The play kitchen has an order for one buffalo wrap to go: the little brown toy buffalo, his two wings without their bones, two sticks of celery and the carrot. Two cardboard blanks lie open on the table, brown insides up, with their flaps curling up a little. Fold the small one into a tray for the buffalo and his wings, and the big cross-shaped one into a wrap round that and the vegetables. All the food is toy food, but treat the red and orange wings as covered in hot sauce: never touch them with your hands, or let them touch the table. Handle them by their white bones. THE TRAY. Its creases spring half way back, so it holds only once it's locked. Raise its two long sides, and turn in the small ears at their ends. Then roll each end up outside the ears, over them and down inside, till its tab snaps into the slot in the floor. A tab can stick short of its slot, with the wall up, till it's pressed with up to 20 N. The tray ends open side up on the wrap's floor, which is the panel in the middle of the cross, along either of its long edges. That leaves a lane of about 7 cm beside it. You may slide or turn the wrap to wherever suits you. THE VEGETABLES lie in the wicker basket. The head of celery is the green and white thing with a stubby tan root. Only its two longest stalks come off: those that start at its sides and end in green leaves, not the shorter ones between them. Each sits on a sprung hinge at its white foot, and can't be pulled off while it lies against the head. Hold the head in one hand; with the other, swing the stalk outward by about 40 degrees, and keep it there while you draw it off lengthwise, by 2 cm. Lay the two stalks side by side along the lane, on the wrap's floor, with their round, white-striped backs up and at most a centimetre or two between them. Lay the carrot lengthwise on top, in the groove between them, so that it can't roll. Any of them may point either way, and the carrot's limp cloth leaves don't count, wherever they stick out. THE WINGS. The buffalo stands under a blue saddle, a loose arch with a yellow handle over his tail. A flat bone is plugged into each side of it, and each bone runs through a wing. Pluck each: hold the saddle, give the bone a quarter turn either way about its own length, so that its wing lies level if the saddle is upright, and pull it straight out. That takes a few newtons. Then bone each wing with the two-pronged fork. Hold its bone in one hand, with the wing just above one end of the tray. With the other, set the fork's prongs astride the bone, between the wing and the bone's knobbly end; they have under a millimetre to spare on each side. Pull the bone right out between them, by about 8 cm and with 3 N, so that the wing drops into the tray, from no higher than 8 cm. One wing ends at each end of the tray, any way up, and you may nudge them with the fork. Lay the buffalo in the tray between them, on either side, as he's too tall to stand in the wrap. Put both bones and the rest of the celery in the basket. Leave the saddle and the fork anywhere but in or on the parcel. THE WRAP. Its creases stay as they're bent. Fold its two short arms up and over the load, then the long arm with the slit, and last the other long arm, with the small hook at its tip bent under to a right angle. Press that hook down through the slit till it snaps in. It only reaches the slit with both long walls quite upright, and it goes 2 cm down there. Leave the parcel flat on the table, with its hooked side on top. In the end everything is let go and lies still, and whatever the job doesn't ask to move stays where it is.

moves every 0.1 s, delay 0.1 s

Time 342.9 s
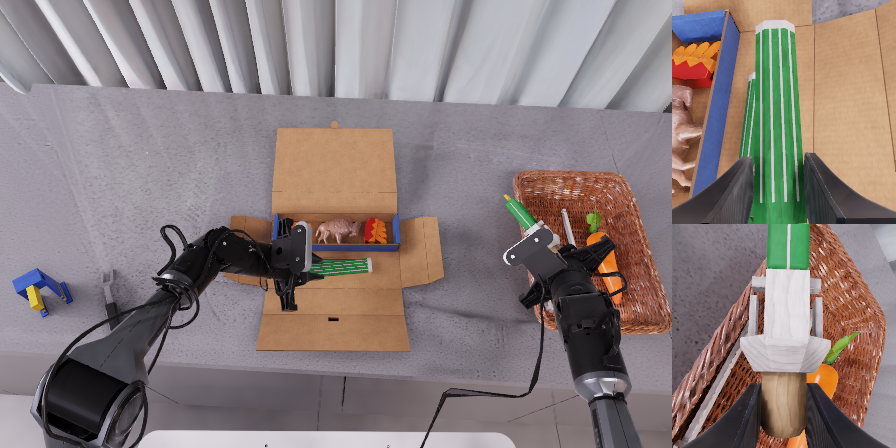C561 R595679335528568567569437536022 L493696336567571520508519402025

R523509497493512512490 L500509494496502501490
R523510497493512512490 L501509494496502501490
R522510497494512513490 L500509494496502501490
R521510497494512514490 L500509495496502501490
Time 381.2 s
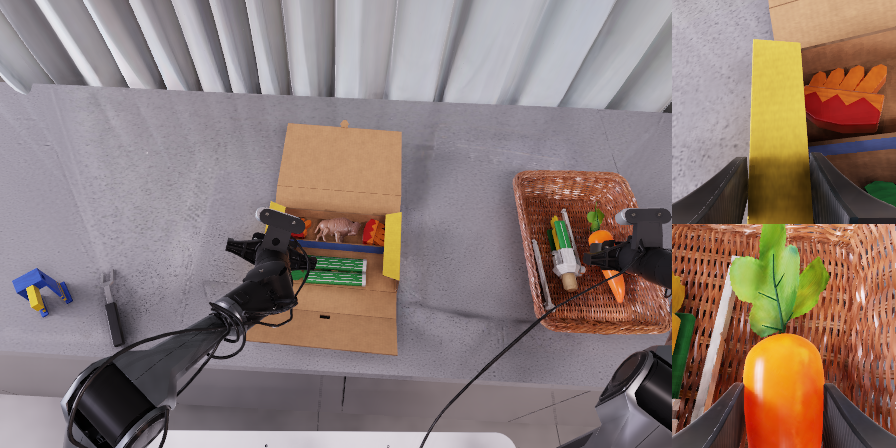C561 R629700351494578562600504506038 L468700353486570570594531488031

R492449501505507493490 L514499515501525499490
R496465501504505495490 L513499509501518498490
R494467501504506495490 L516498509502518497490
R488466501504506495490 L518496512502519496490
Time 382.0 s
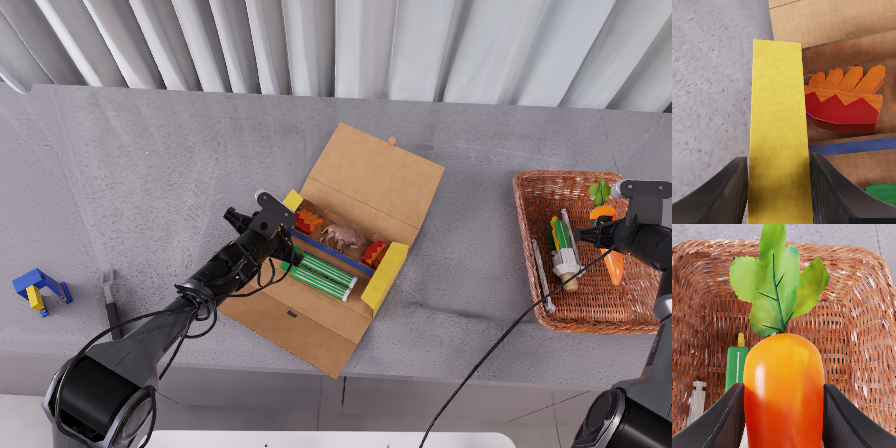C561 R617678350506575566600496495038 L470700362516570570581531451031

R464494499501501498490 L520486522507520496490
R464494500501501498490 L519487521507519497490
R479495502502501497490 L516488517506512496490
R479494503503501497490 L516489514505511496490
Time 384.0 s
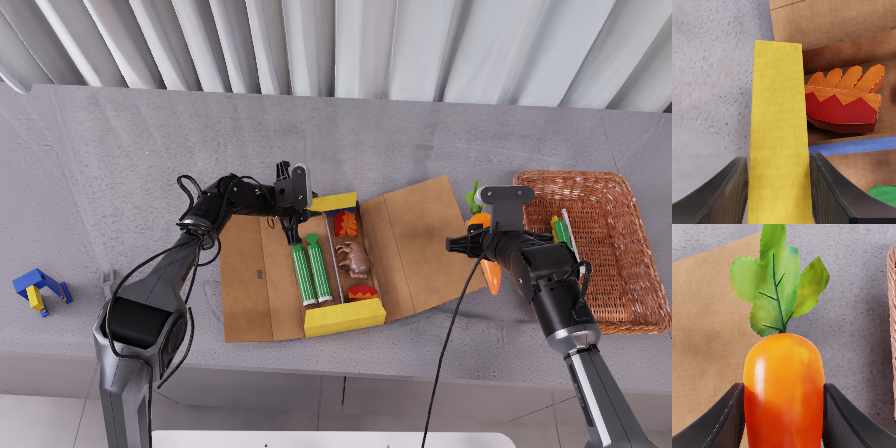C561 R562675344498577564600500504038 L491700373564569535517532407031

R476497510506497496490 L530478494502514491490
R474500509505497497490 L524478493501509491490
R469503508504496497490 L520478494501505490490
R475503508504496497490 L519478494501503490490
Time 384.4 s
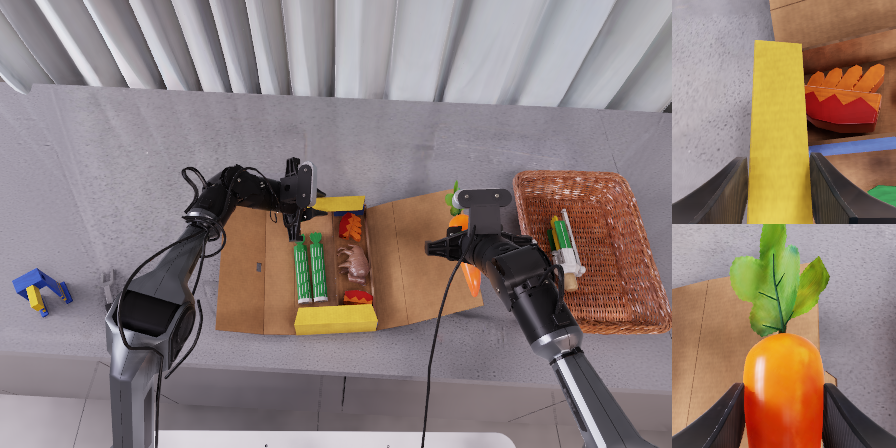C561 R553675343495576564600501506038 L494700373567568528506533406031

R472505508504496498490 L518478494501503490517
R469506507504496498490 L518478495501502490517
R475505508504497497490 L518478495500502490512
R475504508504497497490 L519460492501500489500
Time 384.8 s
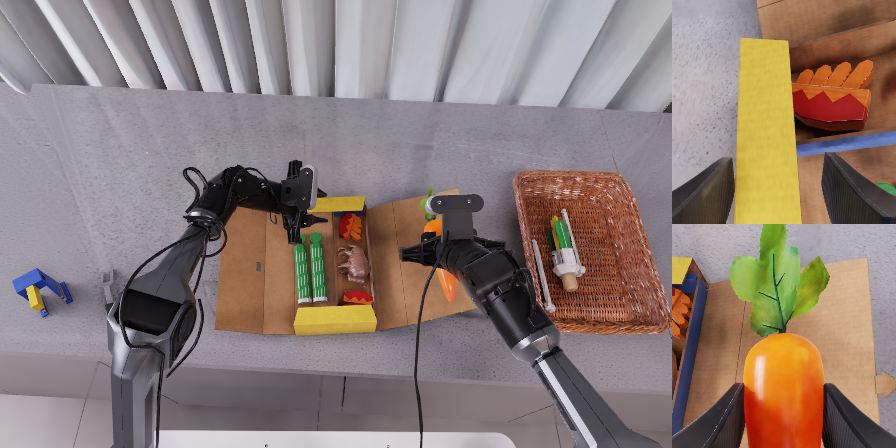C561 R542677341492577564600503509038 L495701372568569525502532405046

R473504508505497497490 L519444488501500489500
R474503508505497497490 L519439486501500488500
R469503507505497498490 L509443485497495487494
R464503507506497498490 L499452485493489486494
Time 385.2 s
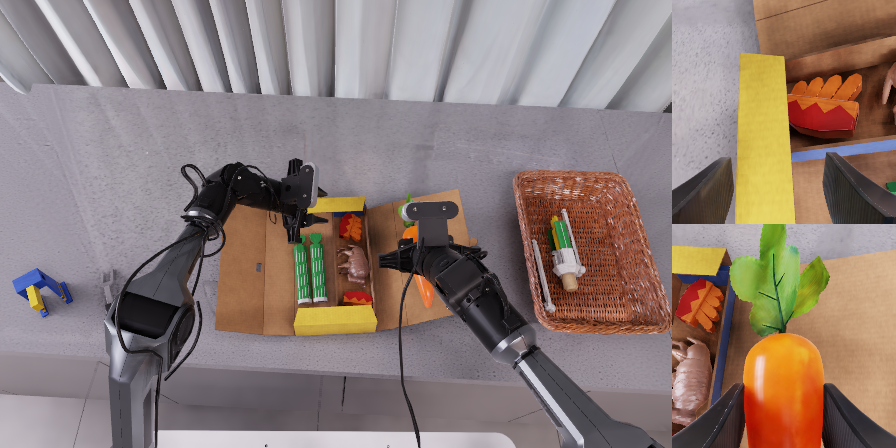C561 R533680340490577563599504510038 L495697370568570524503530405046

R474500509506497498490 L490461486489484485490
R487497511506498497490 L485466487487481485493
R497494513506498496490 L482467489488479485486
R499493514507498496490 L483466490488479484489
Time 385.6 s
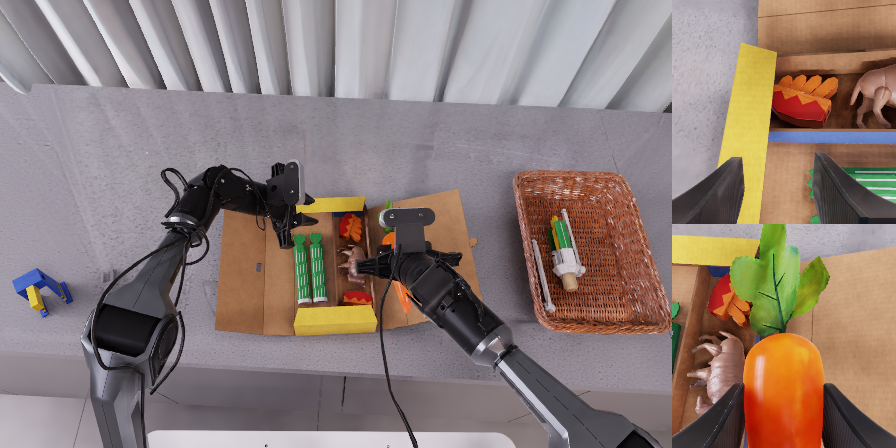C561 R526682338489577562599506510038 L488693364566571524518516403033

R500494514506498496490 L483467492489478484495
R500495513506498496490 L483470493490478484500
R500495513506498495490 L483472493490478484494
R500495513506498495490 L482473493490478484494
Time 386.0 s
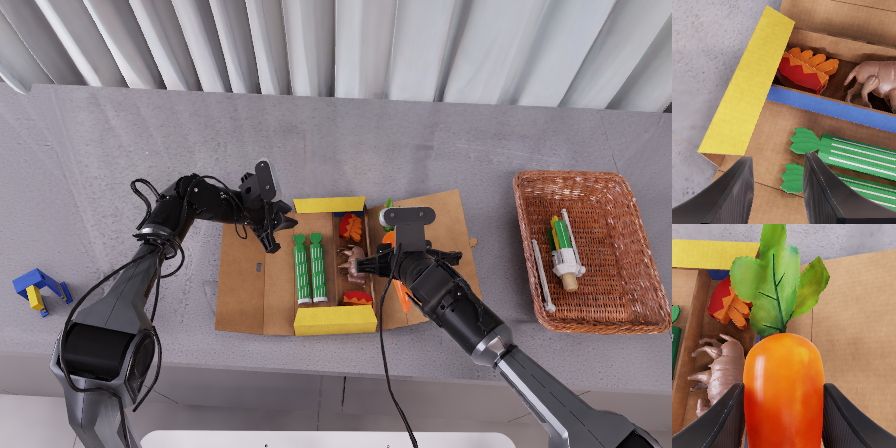C561 R526681338489577563599506510038 L478691360563572528540501408024

R500495513506497495490 L482474494491478484500
R500495513506497496490 L483475494491477484500
R500495513506497496490 L483477495492477483500
R499495513506497496490 L482479495492477483500
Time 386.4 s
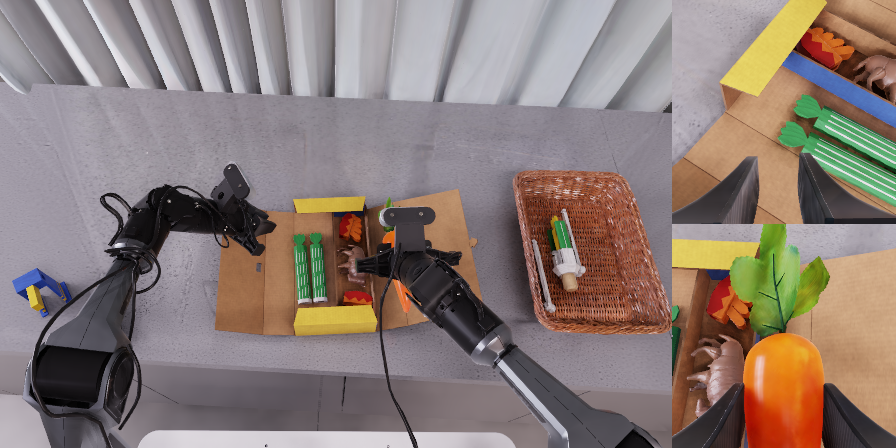C561 R526681338489577563599506510038 L468689356560573533559488420020

R499495513506497496490 L482480496492477483500
R499495513506497496490 L483480496492476483500
R499495513506497496490 L483480497493476483500
R499495513506497496490 L482481497494476483500
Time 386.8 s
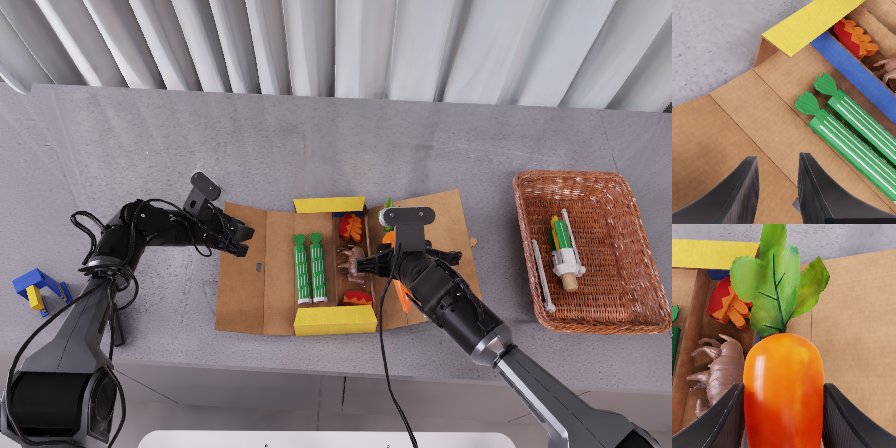C561 R526681339489577563599505510038 L458689352556574538575475438020

R499495511506497496490 L480484496494477484500
R499495508504498497490 L479486496495477485500
R500496505503499499490 L479487495495477486500
R500497503 L478488495496478487500
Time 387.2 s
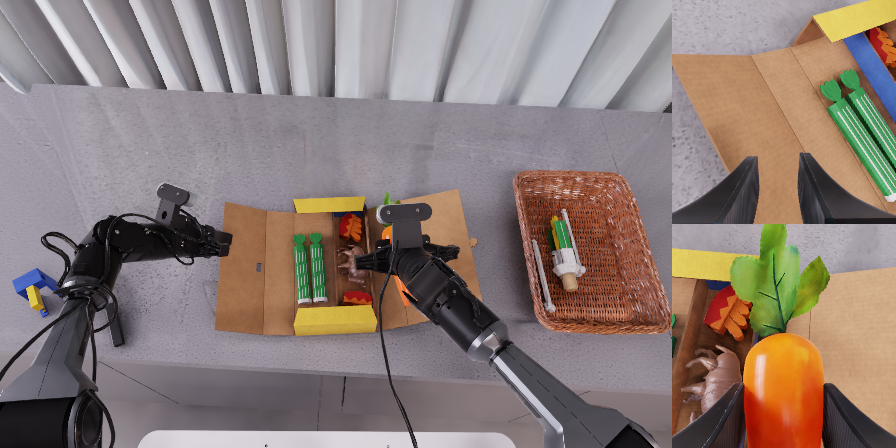C561 R526681341490575565599502512038 L448688347551574544585465460020

R501498502 L487488500498484489500
R501498502 L491493501497485489493
R501499502 L494498502496486489493
L496499503496487489500
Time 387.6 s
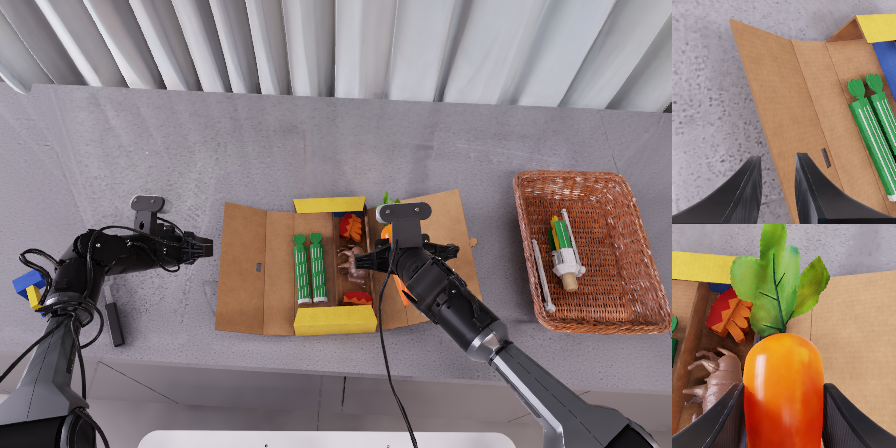C561 R525680341490575566599502513038 L440689343546576546589459478015

L499500505497489490486
L503499507498491490486
L505499508498492490500
L506499509499493491500
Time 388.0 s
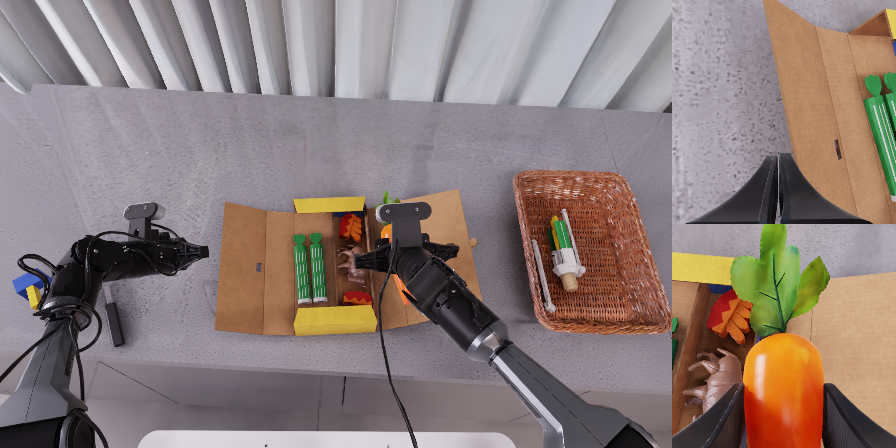C561 R525680341490574566599502513038 L438692342545578545589456489000

L506501509498493491500
L506502509498493491500
L507503509497493491500
L507500509499494491500
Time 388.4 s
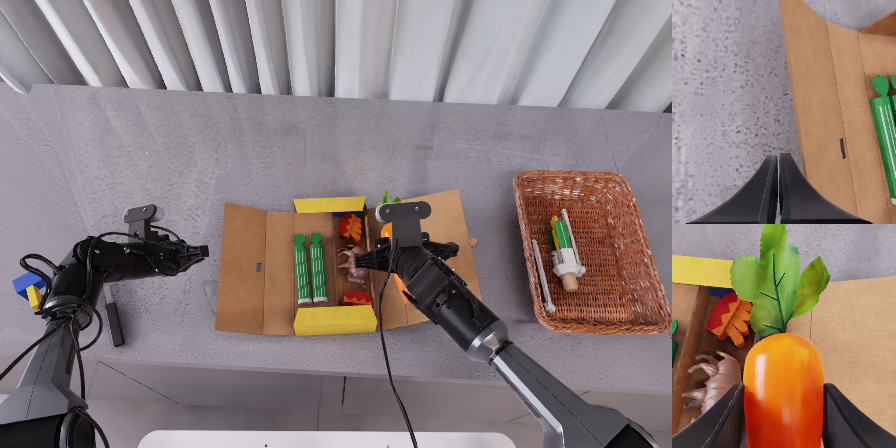C561 R525680342490574567599502513038 L437694341544579543589454494000

L507498510501495492500
L508496510502496493500
L508494510502497493500
L508494510502497492500
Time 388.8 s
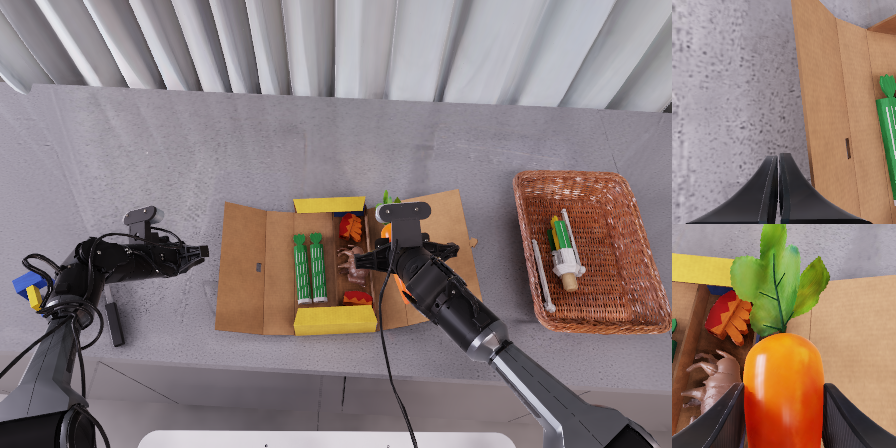C561 R525680342490574566599502513038 L437696341543579543588453497000

L508494510502497492500
L509493510502497492500
L509493510502497492500
L509493510502497492500
L509493510502497492500
L509493510502497492500
L509493510502497492500
L509493510502497492500
L509493510502497492500
L508492509503497493500
L507492508503497494500
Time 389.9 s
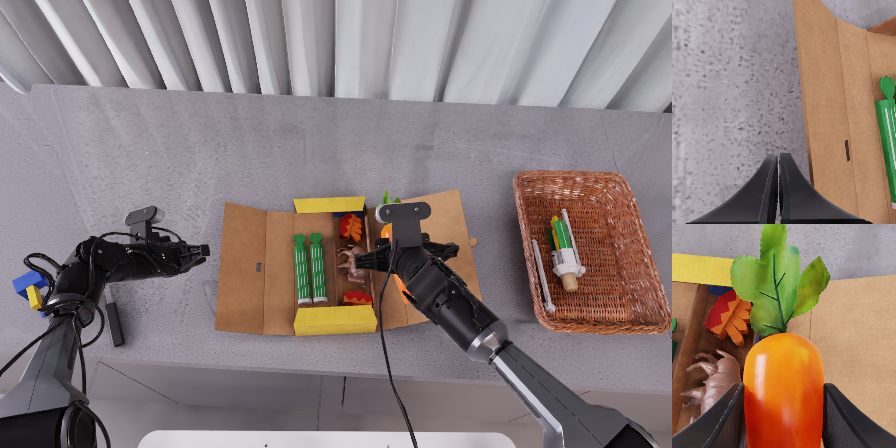C561 R525680342490574566599502513038 L438696341545579542587451498000

L505493506502498496500
L504494504502499497500
L503495504502499497500
L503495504502499497500
L503495504502499497500
L504495504502499497500
L504495503501499497500
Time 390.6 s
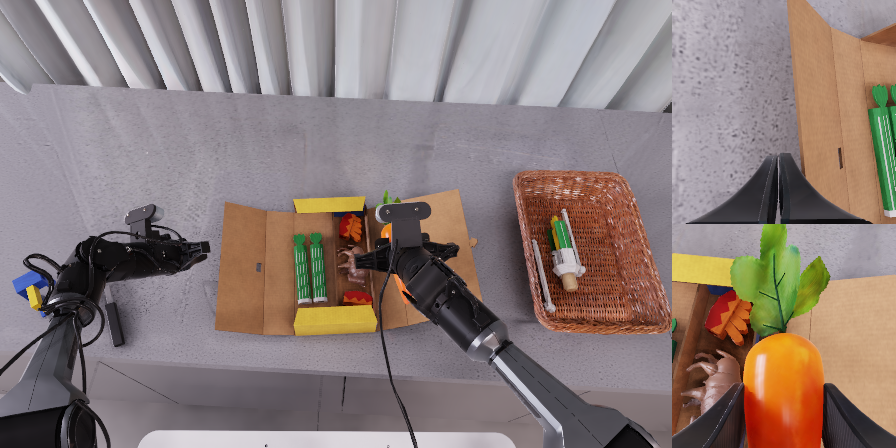C561 R525680342490574566599502513038 L438695342546577544586450499000

L503496503
L502496502
L502496502
L502496502
L503496502
R485502501499500500490 L503496502
R470504503498499500490 L503496502
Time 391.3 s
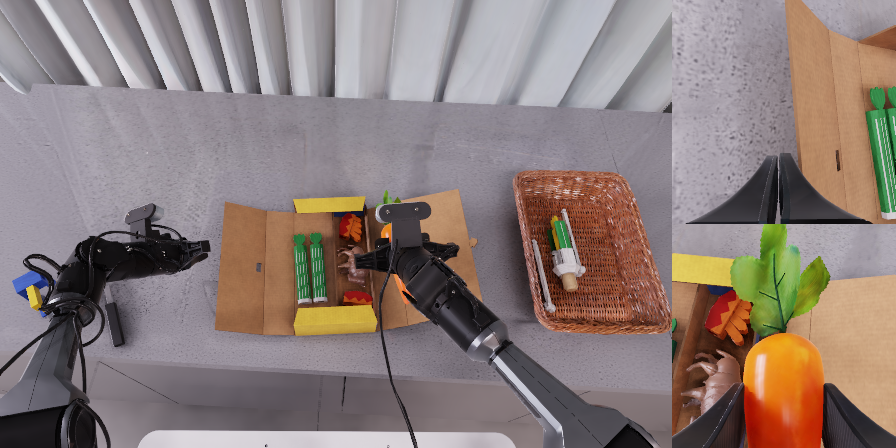C561 R525680342490574566599502513038 L438695343546577544586449499000

R468505503 L502496502
R464506503 L502496502
R462507503498499500490 L502496502
R465506503 L502496502
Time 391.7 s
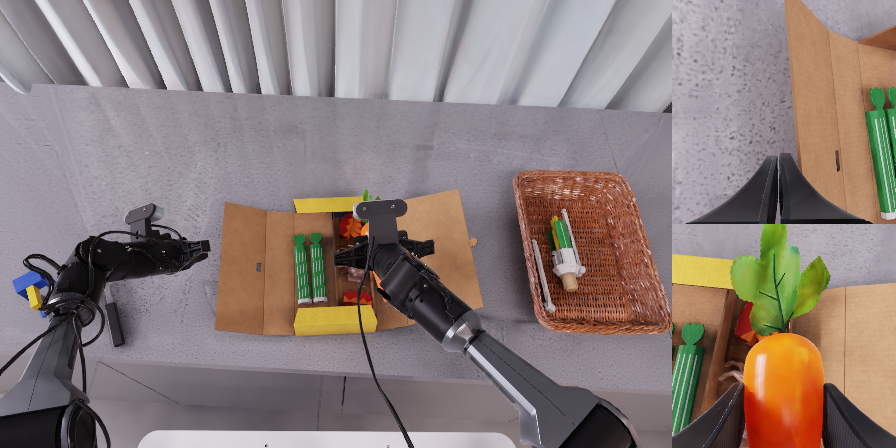C561 R515682344489575565599503514038 L439695343546577544586449499000

R464506502 L502496502
R462505503499500500490 L502497502
R466503502 L502497501
R466506502499501501490 L502497501
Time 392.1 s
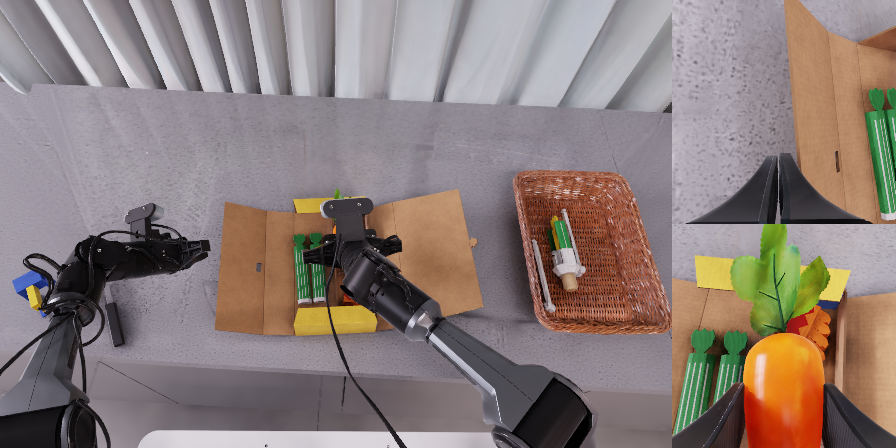C561 R503686346488576564599504515038 L438695343546577544586449499000

R468507501 L503497501
R470507501 L503497501
R481502499 L502497501
R489503499500502499490 L502497501
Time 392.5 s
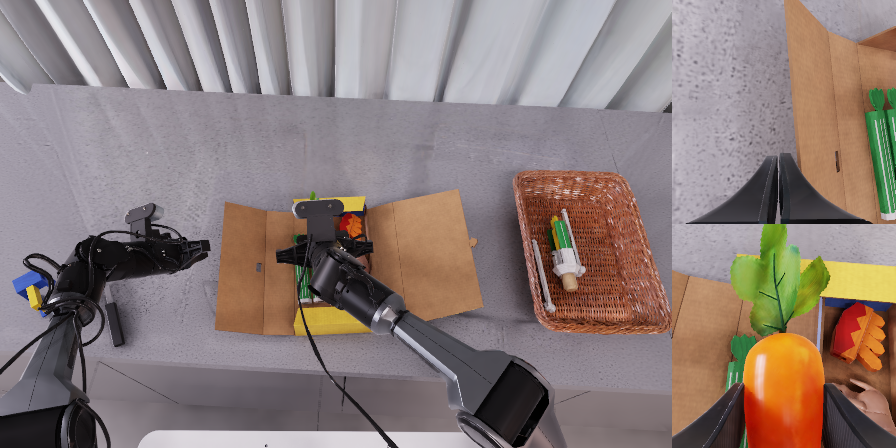C561 R492690347487577563599505514038 L438695343546577544586449499000

R494505498499503498490 L502497501
R495507498499503498490 L502497501
R496506497499502497490 L502497501
R497502497500502498490 L502497501
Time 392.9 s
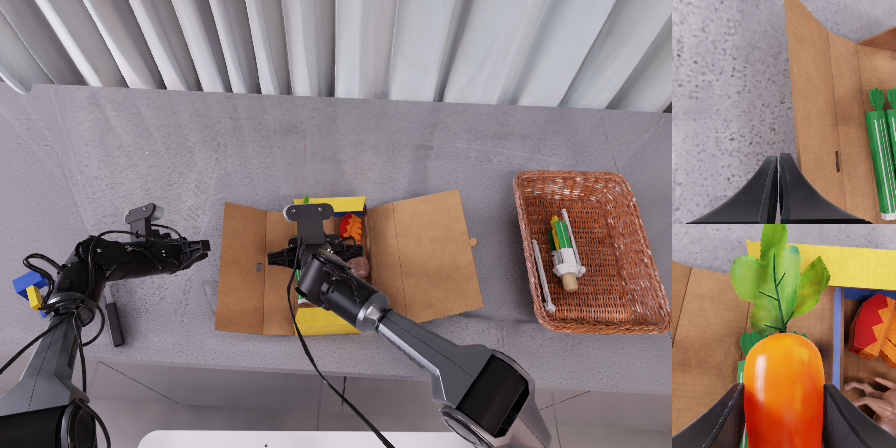C561 R489695347489578562599504512038 L438695343546577544586449499000

R498500498 L502497501
R498499498500502498490 L502497501
R498499498 L502497501
R498499497 L501498501
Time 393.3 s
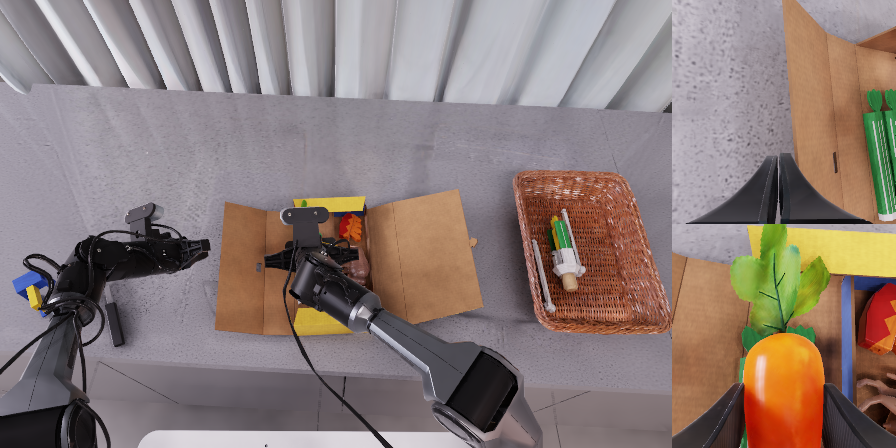C561 R488698347491579561599503510038 L439695343547576545586448499000

R500496497500501498490 L501498500
R500493497
R501491497
R502491496
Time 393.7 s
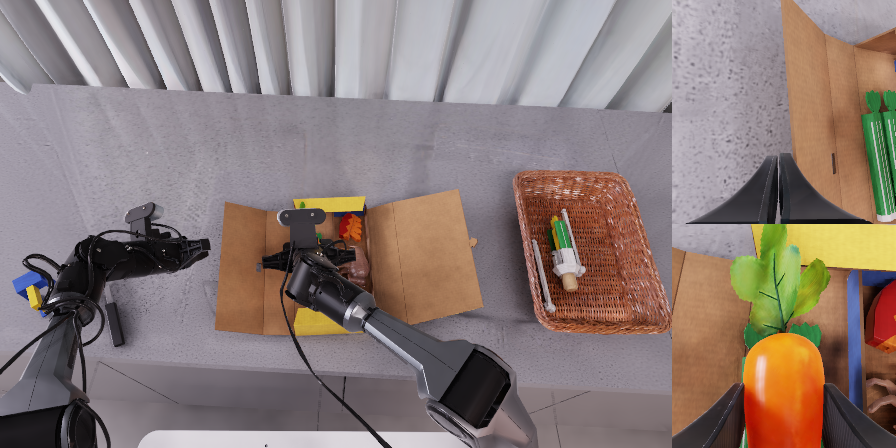C561 R487700348492579561600503509038 L439695343547576545585448499000

R502491496
R502491496
R502491496
R502491496
R502491496
R502492497
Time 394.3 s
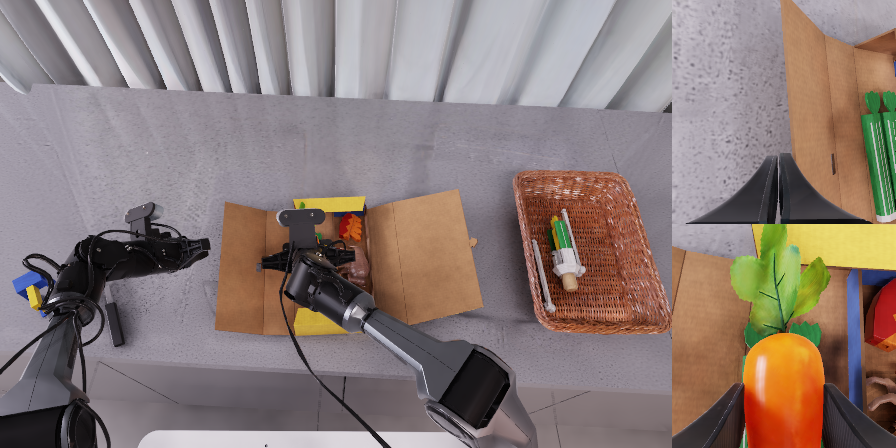C561 R487699347493579560600502509038 L439695343547576545585448499000

R502493499
R502493500
R501495501
R501496501
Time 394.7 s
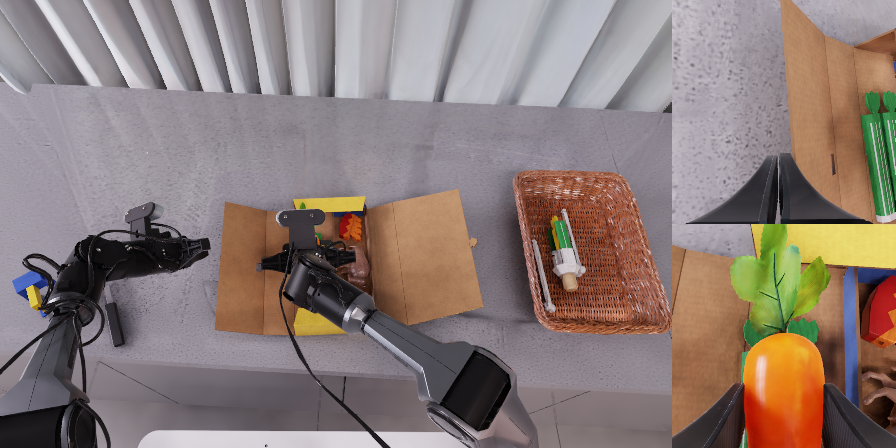C561 R487699346493579560600502509038 L439695343547576545585448499000

R501496501
R501497501
R501497501
R501497501
R501497500
R501497501
R501497501
R501498501
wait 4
R500504500
R499509500
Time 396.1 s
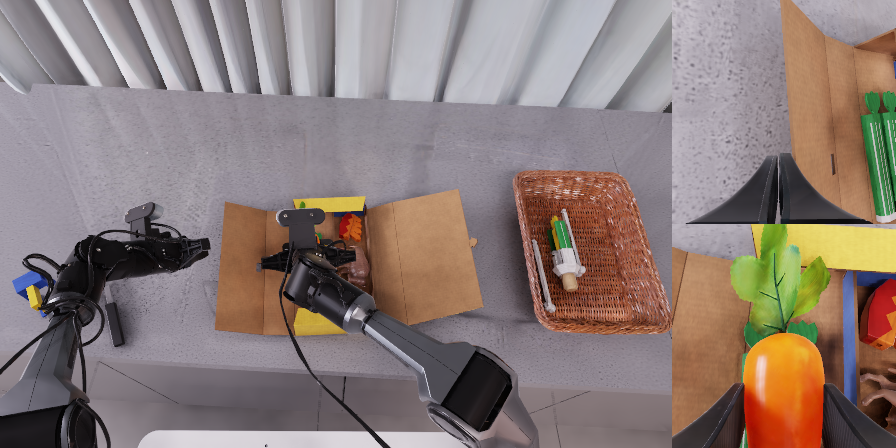C561 R487698347493579561600501509038 L439695343547576545585448499000

R499509500
R499513500
R499515500
R499516500
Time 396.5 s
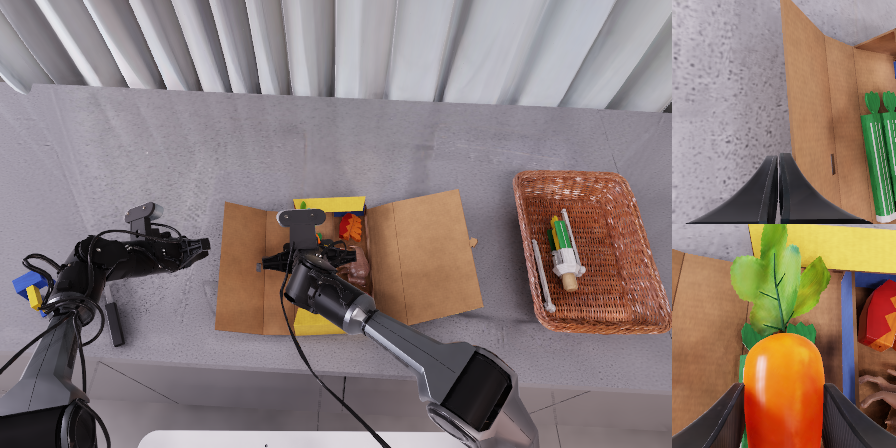C561 R488699347493579561600501509038 L439695343547576545585448499000

R498516501
R498517500
R498519500
R499518500
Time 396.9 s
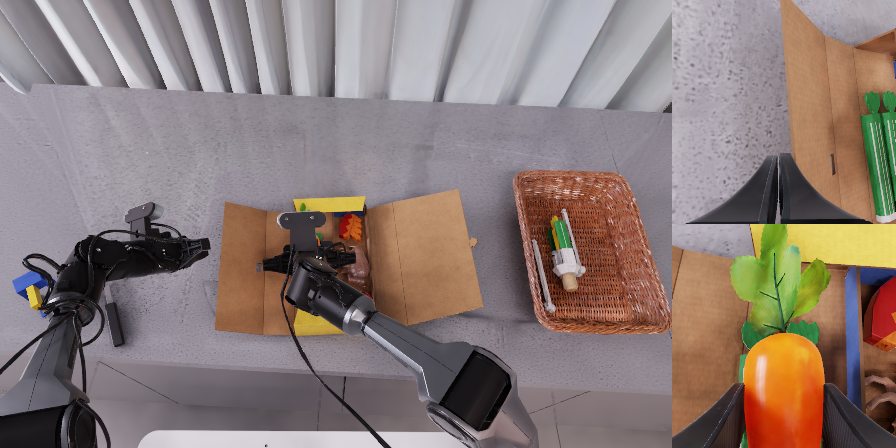C561 R487701347493578562600502509038 L439695343547576545585448499000

R499515500
R499512499
R499511499
R500511499
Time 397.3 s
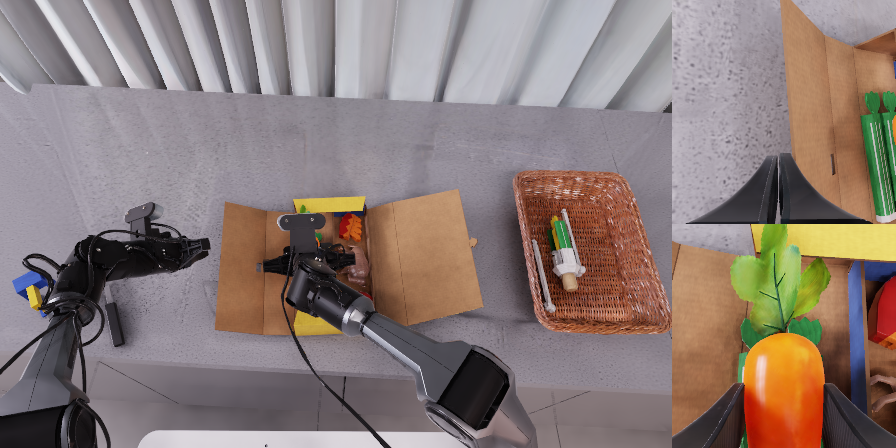C561 R487702347493578562600502509038 L439695343547576545585448499000

R500511499
R500511499
R499510499
R499511499
R500509499
R500507499
R500507499
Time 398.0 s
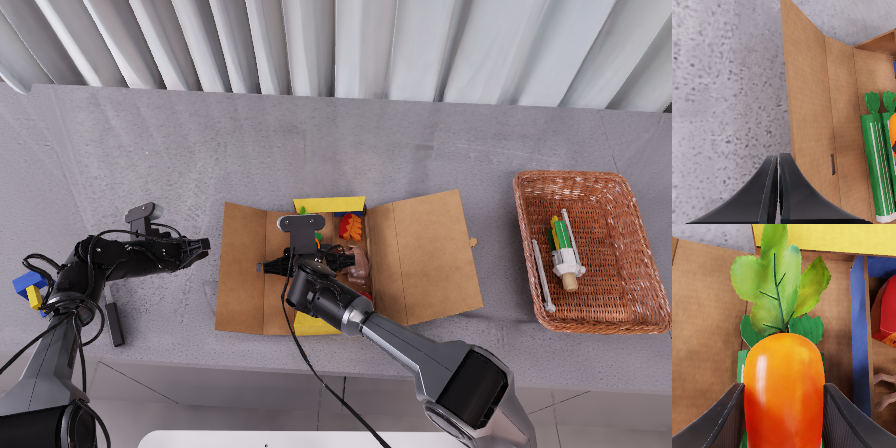C561 R487703347493578562600501510038 L439695343547576545585448499000

R500506499
R500506499
R500506499
R500506499
R500506499
R499505500
R500504500
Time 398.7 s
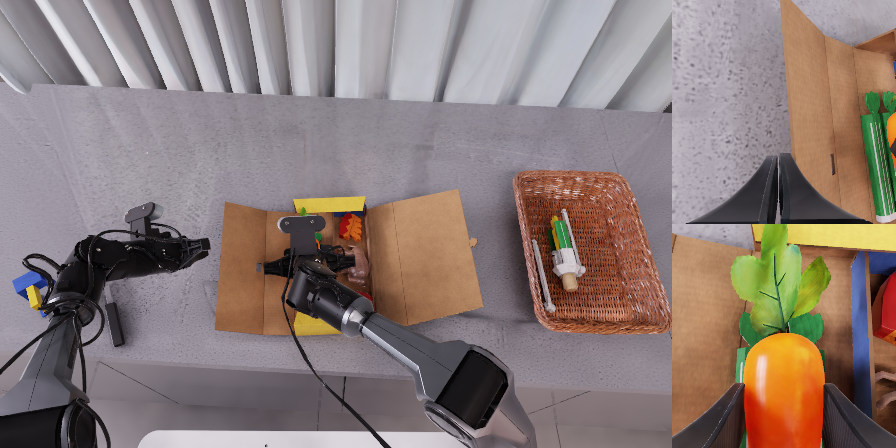C561 R487704347493579561600501510038 L439694343547576545585448499000

R500502500
hold
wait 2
R500500500500501500514
R499500500500501500508
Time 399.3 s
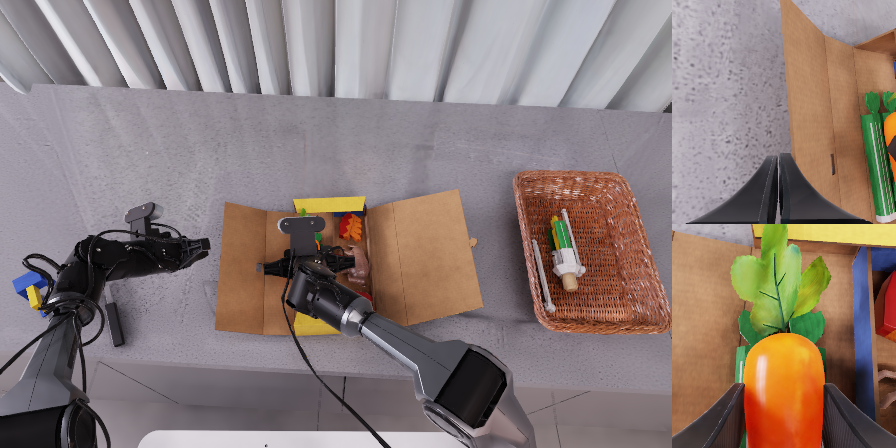C561 R487705347493579561600501509038 L439694343547576545585448499000

R500500500500501500506
hold
hold
hold
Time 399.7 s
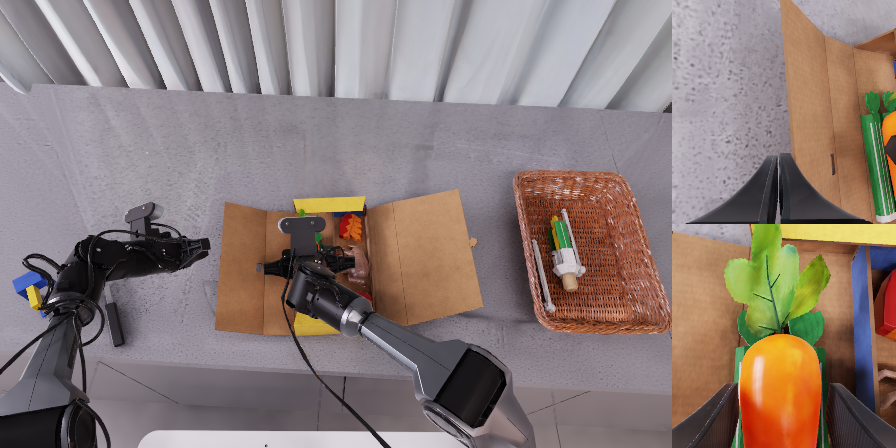C561 R487705347493579561600502509046 L439694343547576545585448499000

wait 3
R500479500
R501459500501500500500
R515460498497498501500
R529470496493496502500
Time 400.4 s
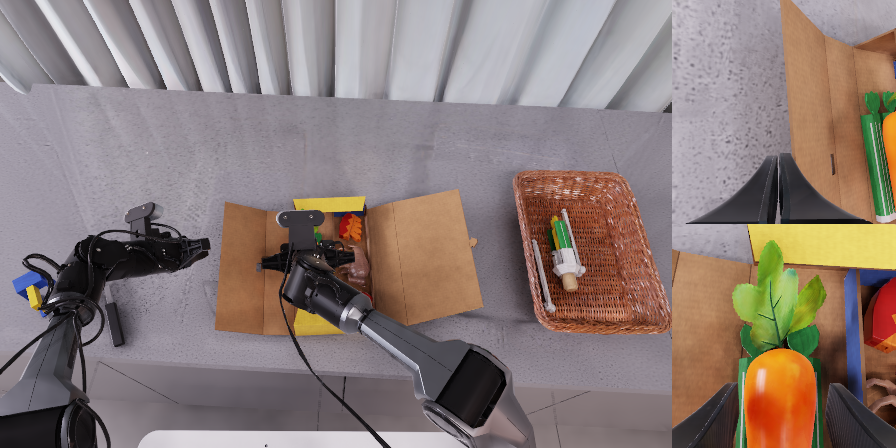C561 R487699347494579562600501508046 L439694343547576545585448499000

R533481497491496503500
R539487498490497503500
R540489497490497505500
R536490496491497505500
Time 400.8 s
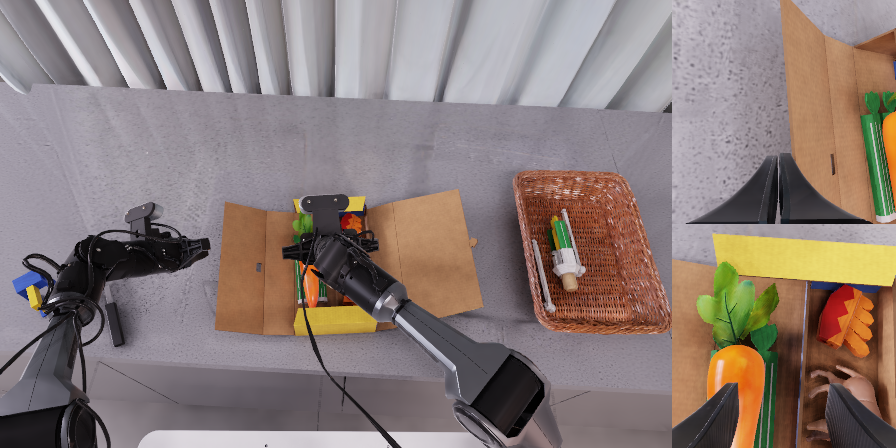C561 R498691347490583554599505511046 L439694343547576545585448499000

R535489496493497507500
R536489496494497509500
R532490497494497509500
R531488499496497511500
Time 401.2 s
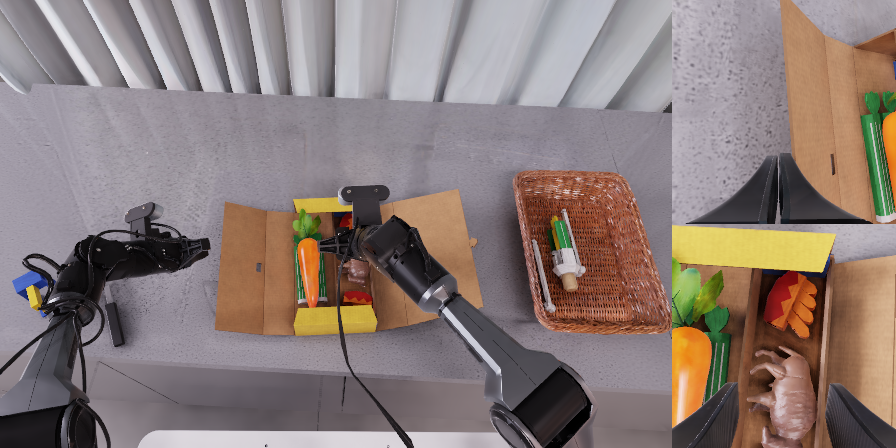C561 R512687346484587547599511512046 L439694343547576545585448499000

R531487499497497512500
R529488499498498512500
R530489500500499512500
R530490500500500512500
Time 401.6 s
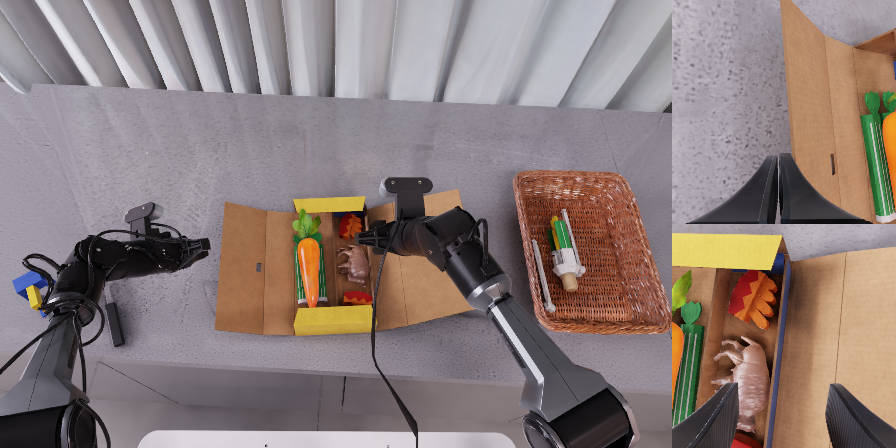C561 R524682345476586544597520513046 L439694343547576545585448499000

R532490502501501512500
R533492503502501512500
R533495502502502512500
R534497501502503512500
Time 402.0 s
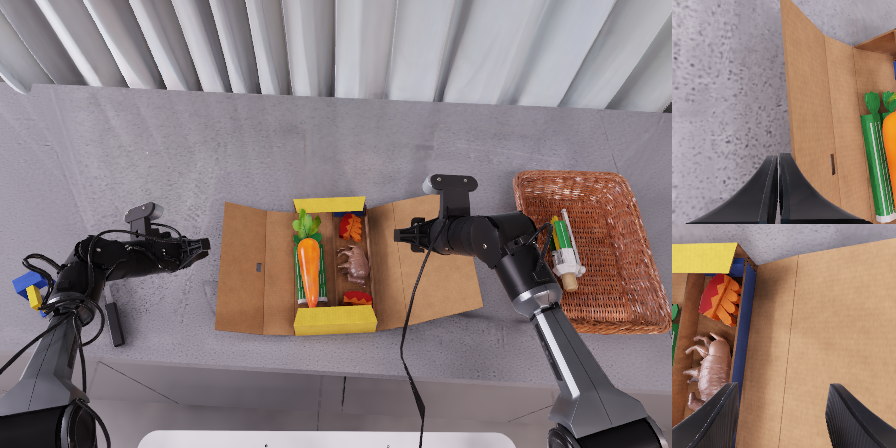C561 R539679344471584545596526513046 L439694343547576545585448499000

R519498503502502511500
R519499503503503511500
R522500503503504512500
R527501503503505512500
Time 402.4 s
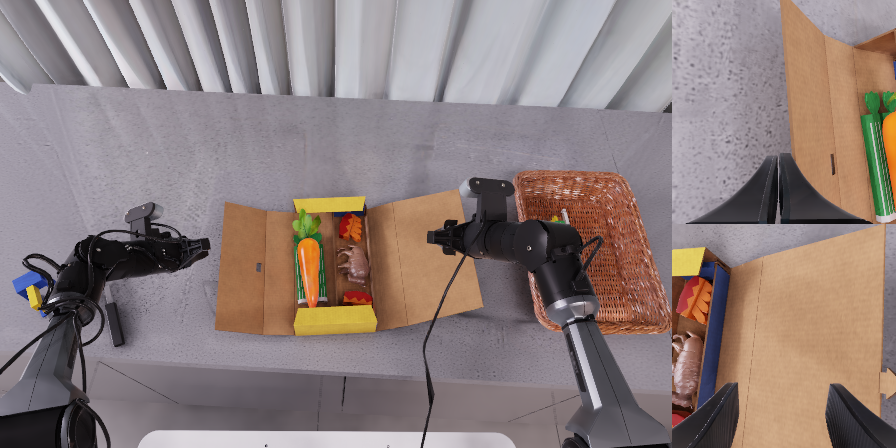C561 R550678343468582548594531511046 L439694343547576545585448499000

R519499505503504511500
R513502505503504511500
R509505505502503512500
R508506505502504512500
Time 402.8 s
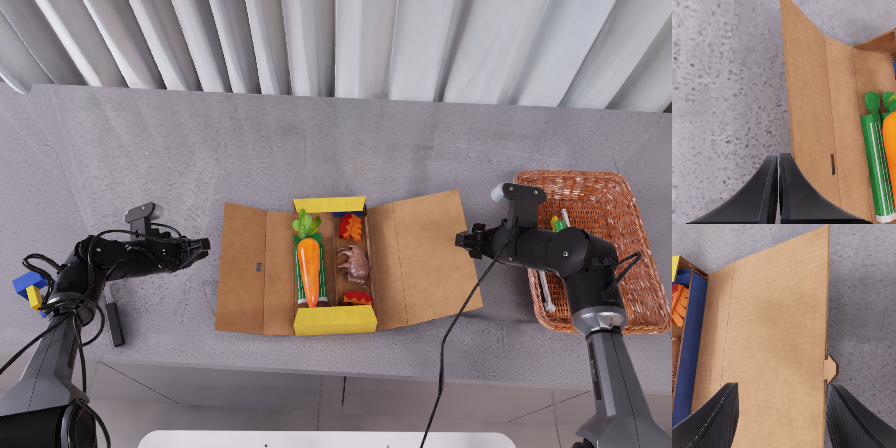C561 R560679342466579551593535508046 L439694343547576545585448499000

R506505507502504511500
R504503507502504510500
R502502507502503510500
R501502507501503510500
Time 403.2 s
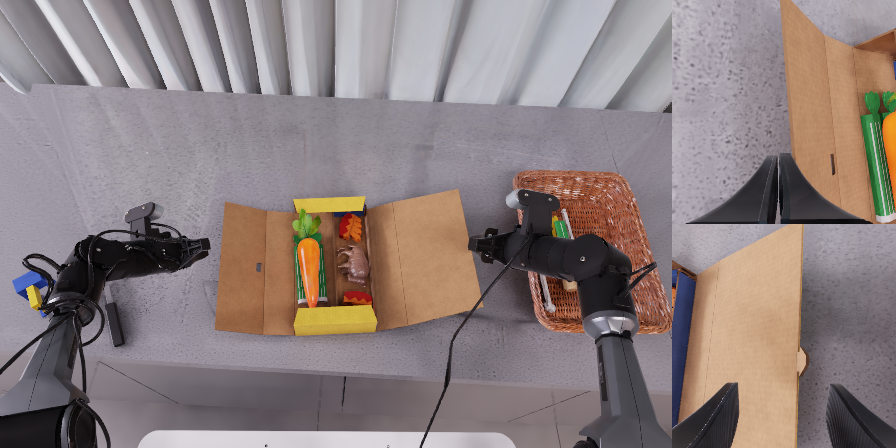C561 R564681341465578552592538507046 L439694343547576545585448499000

R500502507501503511500
R500503507501503511500
R498504506501503511500
R495503506500502510500
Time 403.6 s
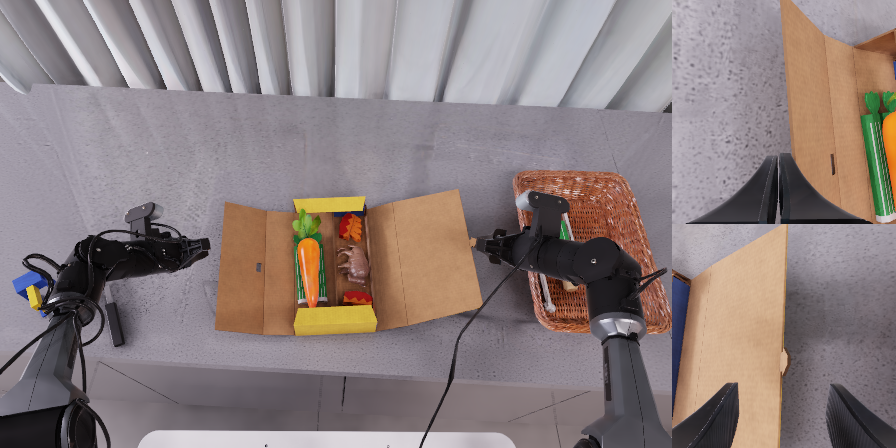C561 R567681341464577553592539506046 L439694343547576545585448499000

R493502507500502510500
R492501507500502509500
R492501507500502509500
R491501507500502509500
R491501507500502509500
R491501507500502509500
R491501507500502509500
R491501507500502509500
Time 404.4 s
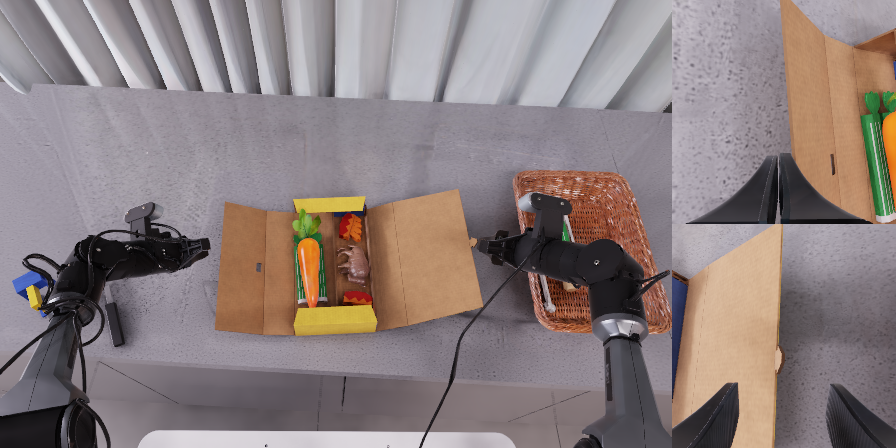C561 R568682341464576553592540506046 L439694343547576545585448499000

R492501507500502509500
R494500506500502507500
R496499504501501505500
R498498503501501504500
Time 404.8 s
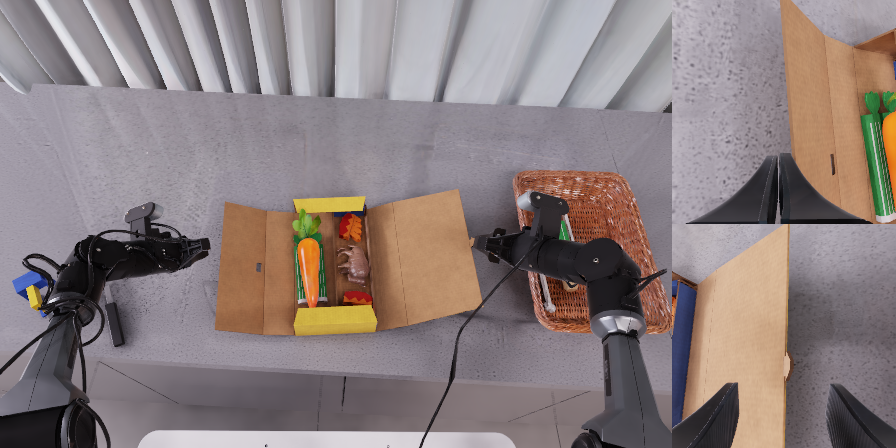C561 R566682342461575553590544505046 L439694343547576545585448499000

R498498502501501503500
R497498502501501503500
R497499502500501503500
R497498502500501503500
